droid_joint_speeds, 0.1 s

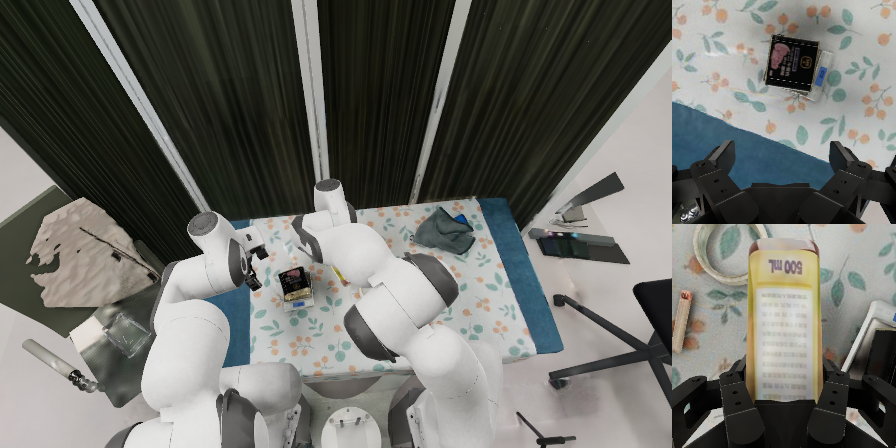R joints 71 29 -39 -115 25 124 117, 457 65 101, -18 -6 -98, -57 82 6, 54. L joints 9 -36 5 -164 -6 131 32, 336 305 226, 9 -11 -99, -87 -50 -2, 85. Camera -116 24 1233, 53 3 -85, 3 -100 -2

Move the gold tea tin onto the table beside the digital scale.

[-0.02, -0.41, -0.02, -0.48, -0.04, 0.59, -0.67, 0.84, 0.00, 0.00, 0.00, 0.00, 0.00, 0.00, 0.00, 0.00]
